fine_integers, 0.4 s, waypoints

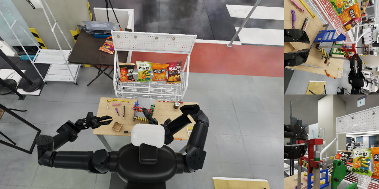R 429 12 271, 84 54 1, 1 0 -100, 9. L 369 270 191, 38 -82 -42, -91 -42 0, 18. Camera -125 42 1408, 52 -1 -85, 2 -100 3
42886,1246,27079,-14230,7709,-7841,907,36877,27048,19140,18934,-12094,12044,1791

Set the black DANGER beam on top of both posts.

42833,1232,24834,-14220,7688,-7813,0,36870,27037,19144,18909,-12106,12045,1798
